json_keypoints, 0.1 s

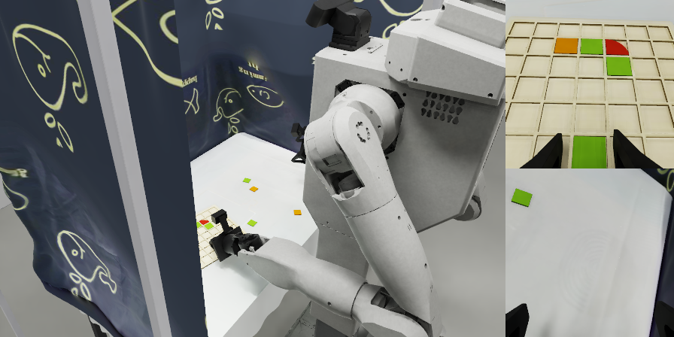R 362 -268 133, 77 -1 -64, 32 -86 40, 89. L 372 194 26, 83 -22 -52, -24 -97 3, 36. Camera -275 892 949, 48 -67 -56, -81 -59 0
{"right": {"points": [269.4, -266.6, 210.0, 344.3, -221.4, 111.5, 379.1, -315.1, 155.3]}, "left": {"points": [272.9, 220.3, 87.7, 365.5, 166.4, 26.8, 379.0, 220.9, 25.0]}}

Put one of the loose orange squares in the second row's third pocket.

{"right": {"points": [266.3, -265.3, 210.7, 342.6, -220.3, 113.0, 375.8, -314.8, 156.4]}, "left": {"points": [280.7, 209.3, 100.1, 366.8, 142.9, 39.0, 388.7, 207.3, 37.7]}}
